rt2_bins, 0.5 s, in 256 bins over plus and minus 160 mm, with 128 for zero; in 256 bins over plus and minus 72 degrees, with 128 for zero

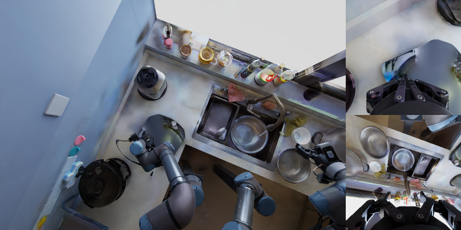R 381 -278 514, 48 2 -88, 0 100 2, 87. L 257 605 92, 5 5 -100, 66 -75 0, 0. Camera 349 385 1358, 12 2 -99, 13 -99 -1

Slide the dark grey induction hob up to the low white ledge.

0 128 128 128 128 128 128 0 85 141 120 126 130 123 254
